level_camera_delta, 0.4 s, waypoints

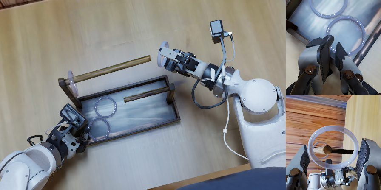R 57 781 335, -84 14 52, 26 95 16, 68. L -167 974 175, 46 69 56, 77 0 -63, 2. Camera 1024, 0 96 28, 100 0 0

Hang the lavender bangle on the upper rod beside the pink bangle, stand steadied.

R464500488500500499486 L498505497499500501501
